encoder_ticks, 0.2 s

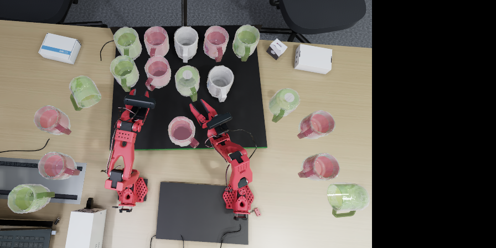R joints -28 29 29 -54 91, 298 -28 89, 88 47 -8, 47 -88 -1, 36. L joints 7 -16 10 37 92, 291 162 182, 84 -9 -53, -12 -99 -1, 35. Camera 2 0 919, 25 1 -97, 6 -100 0
1728,2378,2380,1434,3086,36,2125,1868,2163,2474,3091,35

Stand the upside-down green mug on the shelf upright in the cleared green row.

1733,2411,2359,1413,3085,36,2121,1865,2163,2474,3087,36
